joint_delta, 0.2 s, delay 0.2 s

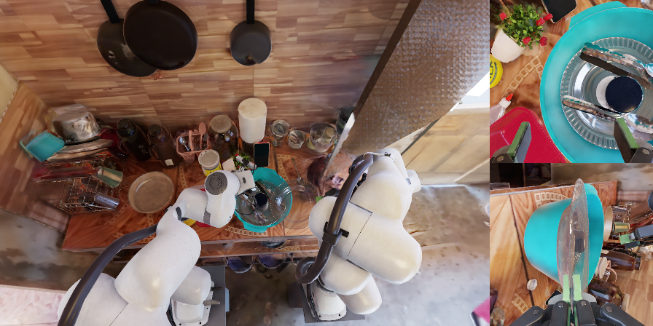R joints -74 -23 34 -157 49 84 116, 274 -271 229, 3 86 -50, 2 50 86, 6. L joints -18 -32 -20 -167 -18 160 13, 354 49 223, 37 -19 -91, -53 -85 -4, 91. Camera -91 28 1210, 49 0 -87, -5 -100 -2

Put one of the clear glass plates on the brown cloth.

R440610467575405489479495 L570557295486495655283501
